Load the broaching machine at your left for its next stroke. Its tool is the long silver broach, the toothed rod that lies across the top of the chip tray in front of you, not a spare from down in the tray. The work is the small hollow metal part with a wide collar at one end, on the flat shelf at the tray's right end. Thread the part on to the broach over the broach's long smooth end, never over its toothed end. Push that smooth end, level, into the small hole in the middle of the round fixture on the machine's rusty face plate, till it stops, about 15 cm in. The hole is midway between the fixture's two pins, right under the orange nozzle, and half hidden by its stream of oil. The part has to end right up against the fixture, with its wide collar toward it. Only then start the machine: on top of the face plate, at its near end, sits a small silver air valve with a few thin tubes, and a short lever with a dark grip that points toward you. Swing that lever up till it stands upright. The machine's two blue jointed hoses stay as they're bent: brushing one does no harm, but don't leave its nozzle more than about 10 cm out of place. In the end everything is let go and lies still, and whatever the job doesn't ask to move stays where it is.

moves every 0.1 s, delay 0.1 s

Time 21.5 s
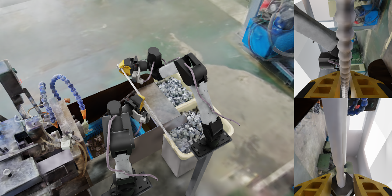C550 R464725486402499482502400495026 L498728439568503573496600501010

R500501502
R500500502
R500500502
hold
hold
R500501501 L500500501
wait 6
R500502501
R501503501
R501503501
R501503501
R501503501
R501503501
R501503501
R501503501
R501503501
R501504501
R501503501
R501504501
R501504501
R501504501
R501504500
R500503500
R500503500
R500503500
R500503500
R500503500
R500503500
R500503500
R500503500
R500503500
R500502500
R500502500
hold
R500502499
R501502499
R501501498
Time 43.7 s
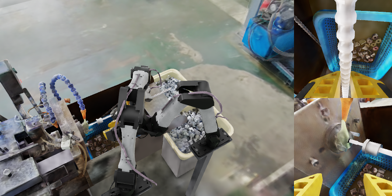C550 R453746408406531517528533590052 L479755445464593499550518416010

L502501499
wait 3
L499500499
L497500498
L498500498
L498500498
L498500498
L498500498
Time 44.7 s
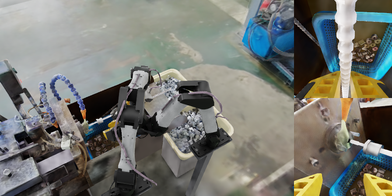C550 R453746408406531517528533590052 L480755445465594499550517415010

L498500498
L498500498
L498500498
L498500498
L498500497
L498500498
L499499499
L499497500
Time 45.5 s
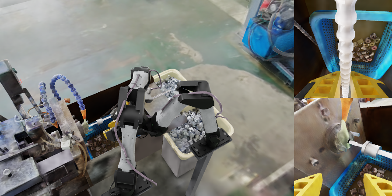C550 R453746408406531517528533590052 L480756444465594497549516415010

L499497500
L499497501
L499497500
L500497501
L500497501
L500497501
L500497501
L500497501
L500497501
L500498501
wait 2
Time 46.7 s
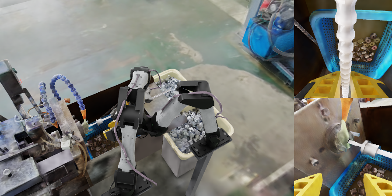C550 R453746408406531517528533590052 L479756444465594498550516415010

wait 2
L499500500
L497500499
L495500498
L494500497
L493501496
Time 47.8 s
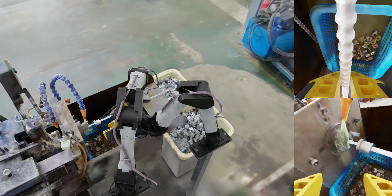C550 R453746408406531517528533590052 L477755443465594498550517415010

L493502495
L493502496
L493502496
L496501497
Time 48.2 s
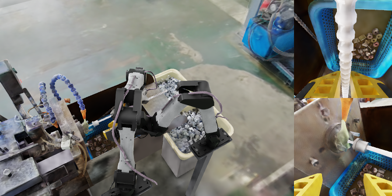C550 R453746408406531517528533590052 L475755441465594498550517415010

L498501498
L499502499
L499502499
L500502499
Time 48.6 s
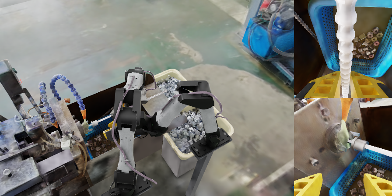C550 R453746408406531517528533590052 L474755441465594498550517415010

L500502499
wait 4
R513495496 L500501500
R526490490 L499501499
R535486488
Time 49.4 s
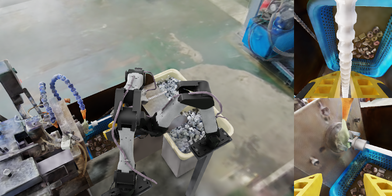C550 R454746408406531517527533590052 L474755441465594498550517415010

R539479492 L497500498
R542478497500503502500 L495499497
R541482499500503501500 L493499497
R541483506500503501500 L490498495
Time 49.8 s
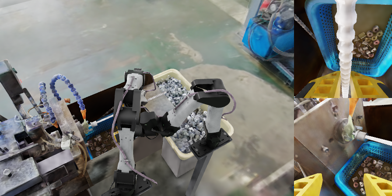C550 R465742402406532514525532591052 L473756440465594497550516415010

R542484513499504501500 L487498493
R540486515499504501500 L487498492
R538485518499503502500 L484498490
R539487523500503501500 L482498489
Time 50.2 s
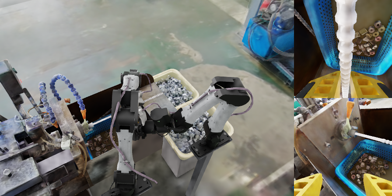C550 R478735403406532514525532591052 L469756438465593498550517415010

R537490523 L482498489
R534490520 L482499489
R531493517 L485499490
R529496515 L487499491
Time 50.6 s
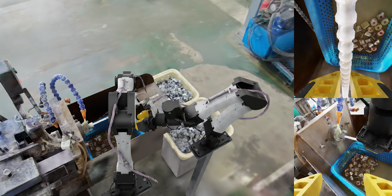C550 R489730411407531518528533590052 L462756434465594498551517415010

R524497511 L489499493
R518500507 L492499496
R511504503 L492499495
R507508502 L491499495
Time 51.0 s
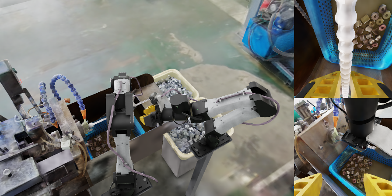C550 R495726414406530518528534590052 L459755432465594498550517415010

R505510502 L491499494
R506510502 L492499496
R505510503 L495499497
R505510503 L495499497
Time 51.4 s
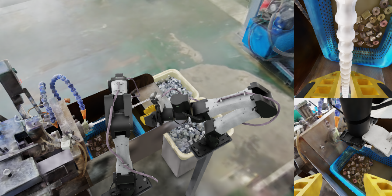C550 R496726414406530516526534590052 L456755430465594497550517415010

R504507502 L494500497
R503502501 L493500496
L495499498
L498499499
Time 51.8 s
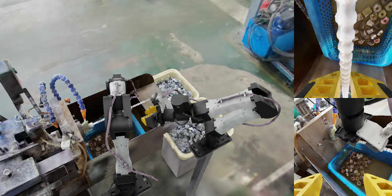C550 R497728414406531517527533590052 L454755429465594498550517415010

hold
hold
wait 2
L497499499
L495500497
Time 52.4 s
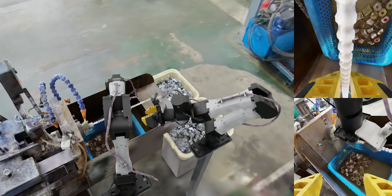C550 R497728414406531517527533590052 L453755429465593498550517415010

L496500497
L495501497
L495501497
L494501497
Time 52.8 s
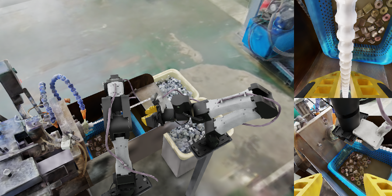C550 R497728414406531517527533590052 L452755428465594498550517415010

L494501496
L494500496
L495500496
L494501497
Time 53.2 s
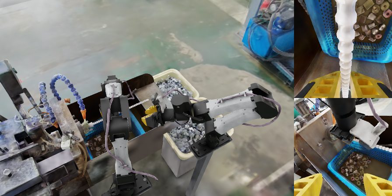C550 R497728414406531517527533590052 L449755426465594498550517415010

L494501497
L494501496
L494501496
L494501497
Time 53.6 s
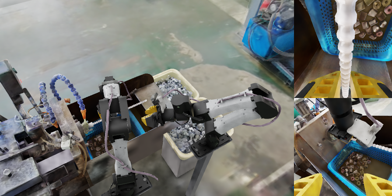C550 R497728414406531517527533590052 L447755425465594498550517415010

L495501497
L495501497
L494501496
L494501497
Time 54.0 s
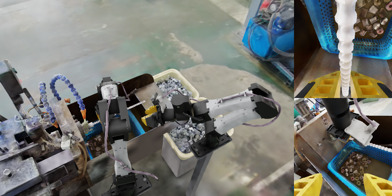C550 R497728414406531517527533590052 L445755424465593498550517415010

L494501497
L494501496
L493502496
L500500500
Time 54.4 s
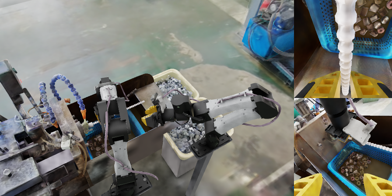C550 R497728414406531517527533590052 L444755423465594499550517415010

L500500500500500500491
hold
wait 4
L499500500500500500534
L499500500500500500534
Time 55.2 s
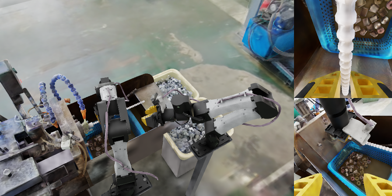C550 R497728414406531517527533590052 L444755423465594499550518415015

L500501500500500500522
L503504501
L504506501
L504505501
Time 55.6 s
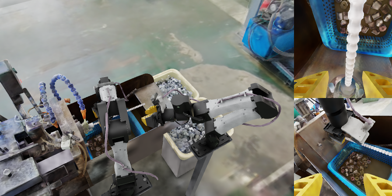C550 R497728414406531517527533590052 L443753423463593500550519415042

L504505501
L504505500
L510483499499500497500
L516461497500499497500
L518448499506493494500
L519442504514487492500
L517450501516482489500
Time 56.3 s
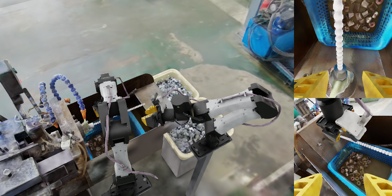C550 R497728414406531517527533590052 L446744420467594495553514416042

L516460499515480487500
L515469497514479485500
L512471495514478484500
L511470494515478484500
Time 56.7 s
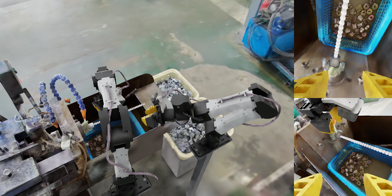C550 R497728414406531517527533590052 L451734418479598501568515428042

L512468495515478484500
L512468494515478484500
L512469494515478485500
L510470491515478486500
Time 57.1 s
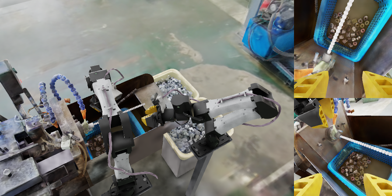C550 R497728414406531517527533590052 L453727415491599509582513444042

L508471488514477487500
L504473484514476489500
L502477480513476490500
L499483475512476492500
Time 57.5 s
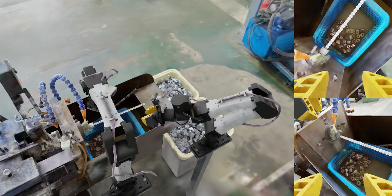C550 R497728414406531517527533590052 L454718411498597524594510468042

L495486474511476494500
L492488474511476496500
L490488474512476497500
L490488473511476498500
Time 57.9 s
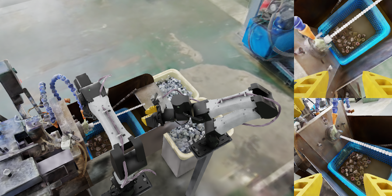C550 R497728414406531517527533590052 L451713402493593535599510494042

L490488473511476498500
L489488474511477498500
L489489473512477498500
L489489474512477498500
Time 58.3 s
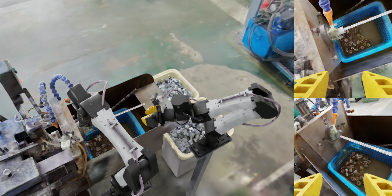C550 R497728414406531517527533590052 L447709392481588543597510521042

L490490474512478498500
L489491476512478498500
L489492477512479498500
L486501480512479499500
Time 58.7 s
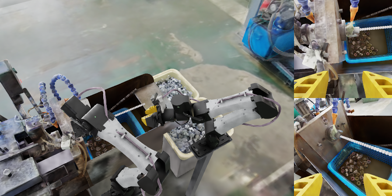C550 R497728414406531517527533590052 L442705382468583546588508547042

L483510483512479499500
L486519492509483498500
L490521499506488497500
L494520501504491497500
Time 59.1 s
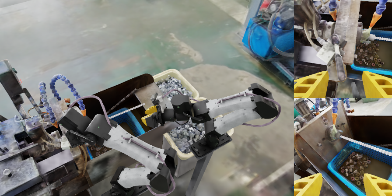C550 R497728414406531517527533590052 L435708377456576547576505564042

L495518500503491498500
L495514499502492499500
L497510499501494498500
L498509500500496498500
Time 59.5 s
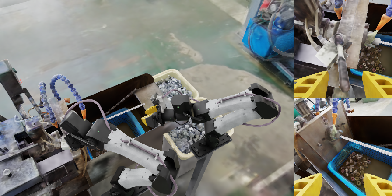C550 R497728414406531517527533590052 L433712378453575546572502570042

L498509501
L497511501
L497511500
L498509500
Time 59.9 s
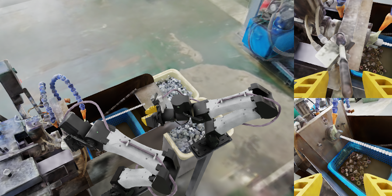C550 R497728414406531517527533590052 L432715378452575545570501572042

L499507500
L499505500
L499504500
L500503500
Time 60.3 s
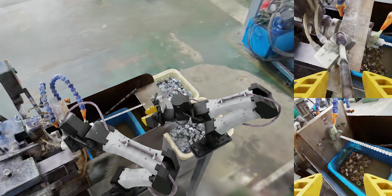C550 R497728414406531517527533590052 L431716378452575545570501572042

L500503499
L500503499
L500503499
L500502500
hold
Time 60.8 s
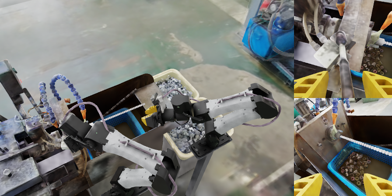C550 R497728414406531517527533590052 L431717378452576545570501572042

hold
hold
hold
L500500501500501500468
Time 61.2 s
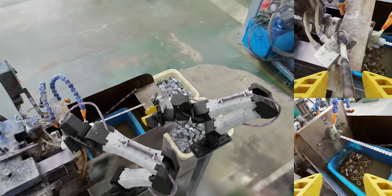C550 R497728414406531517527533590052 L431717378452576544569501573042

L500500501500501500468
L500500501500501500484
hold
hold
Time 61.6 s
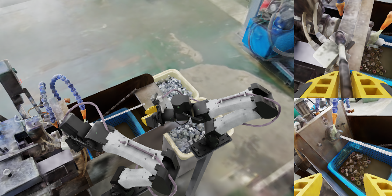C550 R497728414406531517527533590052 L432717378453576545569500572015

hold
L500499499500500501506
hold
L499498500499500501500
L498496501498500501500
L496489506495501503500
L494481509492502505500
L489475515490503506500
L485470522490505508500
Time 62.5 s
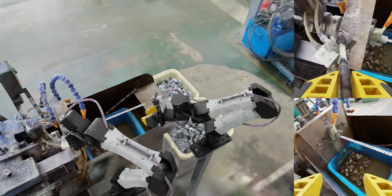C550 R497728414406531517527533590052 L432716378452578540569505572014

L481469528492508509500
L480472532494510509500
L486481524497508506500
L487487523497509505500
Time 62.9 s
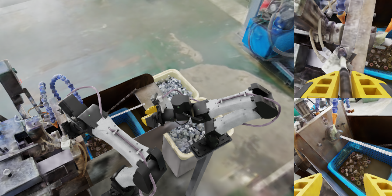C550 R497728414406531517527533590052 L427710385450581531573519566014

L488491522496509503500
L488492522496509503500
L489495519497508502500
L492500514497506500500
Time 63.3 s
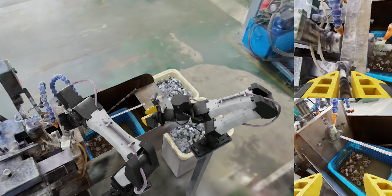C550 R497728414406531517527533590052 L423708391450581532577524559013

L494501512497505499500
L494502510497505499500
L495503510497505499500
L495504509497504499500
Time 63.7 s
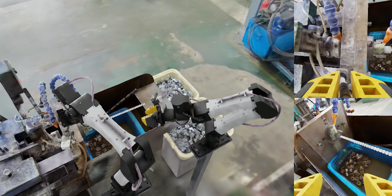C550 R497728414406531517527533590052 L422708394452581532580526555012

L495504509498504498500
L496504506498503498500
L498503504
L499502502
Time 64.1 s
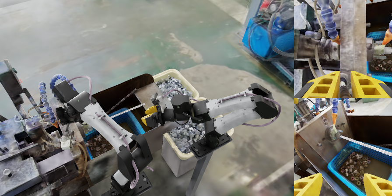C550 R497728414406531517527533590052 L420709396453582533582527551012

L499502502
L499502502
L499502502
L499502501
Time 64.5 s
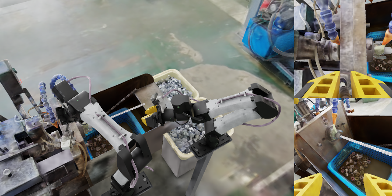C550 R497728414406531517527533590052 L420709396453582533582527550012

hold
hold
hold
hold
L500501500500500500535
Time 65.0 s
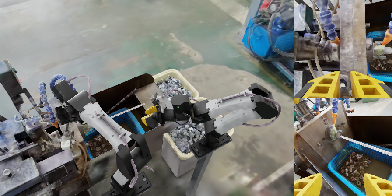C550 R497728414406531517527533590052 L420709397454582533583527550012

L500500500500500500535
L501498499501500501517
L501497499
L506486494
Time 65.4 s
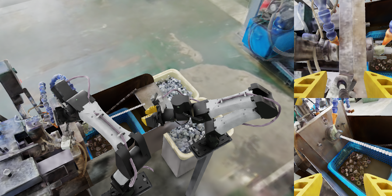C550 R497728414406531517527533590052 L420710397454583532583526549046

L511476489
L514463486
L512453488504500505500
L512452487504500505500
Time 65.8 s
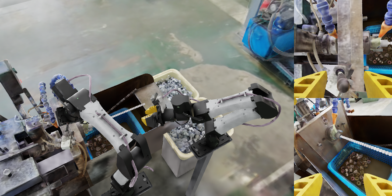C550 R497728414406531517527533590052 L424706393457585530584525549046

L512456487504500504500
L507468491504500504500
L502480495503500504500
L501489497502500502500
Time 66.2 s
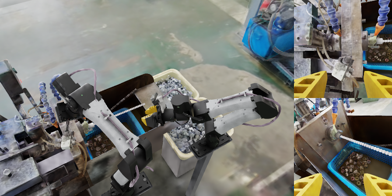C550 R497728414406531517527533590052 L427695390455584532583526549046

L501491497
L500491498502500502500
L500491498502500502500
L500493499
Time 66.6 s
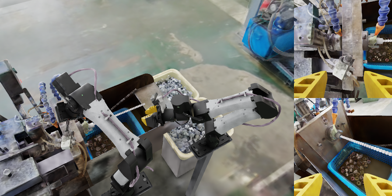C550 R497728414406531517527533590052 L427694390455583532583526549046

L501495499
L501497500
L501498500
hold
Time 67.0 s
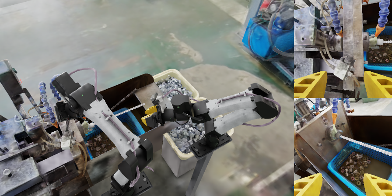C550 R497728414406531517527533590052 L427693389454583532583527550046

hold
hold
hold
hold
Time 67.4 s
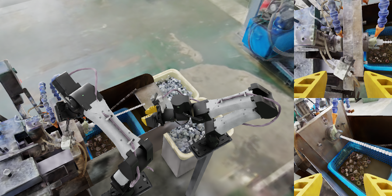C550 R497728414406531517527533590052 L427693389454582533583527550046

hold
hold
hold
hold
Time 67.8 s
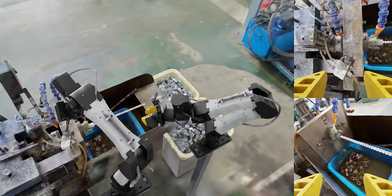C550 R497728414406531517527533590052 L427693389454582533583527550046

hold
hold
hold
hold
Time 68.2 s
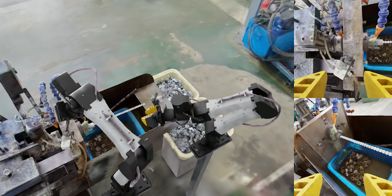C550 R497728414406531517527533590052 L427693389454582533583527550046

done
